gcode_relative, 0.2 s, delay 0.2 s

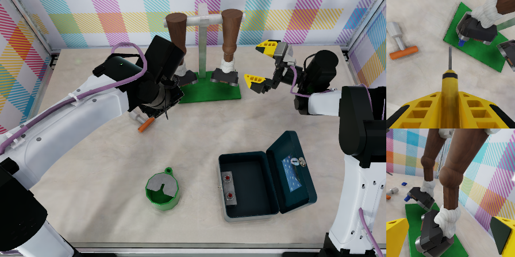R 529 -168 155, 40 92 5, 88 -40 27, 94. L 385 81 168, 48 -9 -87, 47 -81 34, 17. Camera 1 -3 701, 49 2 -87, 0 -100 -2

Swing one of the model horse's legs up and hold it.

T1 G91 G1 X-0.2 Y0.1 Z0.3 A0.0 B0.2 C0.0 S94.2
T2 G91 G1 X-12.7 Y-17.2 Z10.9 A-1.6 B-0.4 C-3.9 S0.0
